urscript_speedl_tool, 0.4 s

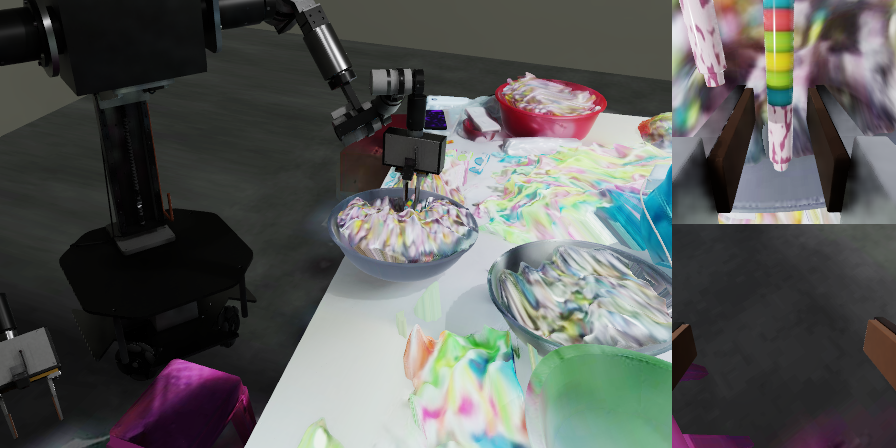R -558 975 890, 41 67 -62, -84 2 -54, 74. L 184 807 1460, 0 100 0, -92 0 39, 22. Base. Camera 917, 0 52 85, 100 0 0

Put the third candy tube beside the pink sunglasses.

speedl(in_tool([0.000, 0.000, 0.000, 0.00, 0.00, 0.00]), a=5) # right
rq_move(0) # right
speedl(in_tool([-0.001, -0.001, 0.017, 0.00, 0.00, 0.00]), a=5) # left
rq_move(255) # left
set_base([0.000, 0.000, 0.000])
